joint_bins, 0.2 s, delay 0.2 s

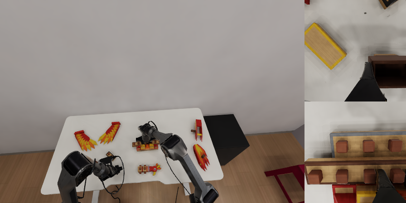R joints 34 142 -102 -2 49 34, 388 -36 44, 2 2 -100, 2 -100 -2, 26. L joints -41 113 -24 -70 -16 15, 206 196 48, 27 7 -96, 23 -97 0, 51. Camera -61 -56 1073, 63 -4 -77, -8 -100 -1

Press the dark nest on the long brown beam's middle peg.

128 119 130 128 135 128 70 127 113 122 134 136 124 26
